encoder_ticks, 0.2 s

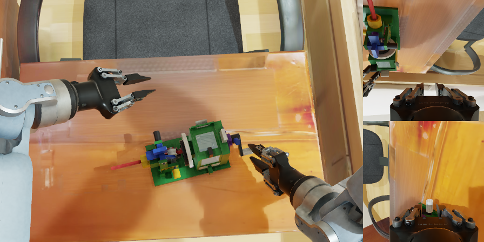R joints 19 60 -137 103 -143 13 -56, 364 -166 52, 62 39 -68, -69 -14 -71, 30. L joints 53 -78 -28 -96 -157 -16 -74, 471 42 192, 33 -76 -57, 94 33 10, 24. Camera 102 -2 1099, 31 -2 -95, -5 -100 0
2262,2732,486,3222,418,2193,1413,30,2651,1162,1728,957,259,1865,1211,24

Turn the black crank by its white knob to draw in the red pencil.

2256,2738,492,3210,422,2190,1419,30,2651,1162,1728,957,259,1865,1211,24
